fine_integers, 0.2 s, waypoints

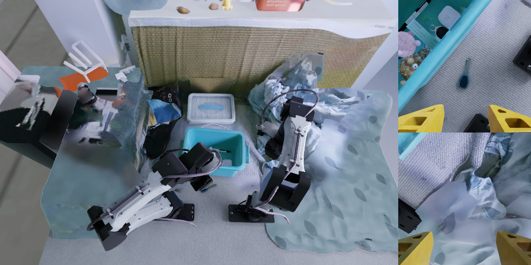R 206 -246 205, -3 -2 -100, 72 -69 0, 54. L 98 36 194, 23 -37 -90, -82 -58 3, 37. Camera -188 47 994, 51 1 -86, 2 -100 0
20616,-24634,20534,28772,12317,-504,5365,9784,3611,19432,25374,-13036,5649,3667

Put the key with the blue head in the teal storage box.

20404,-25735,21928,28939,11937,-40,5296,9549,3620,16573,24771,-14052,5948,3780
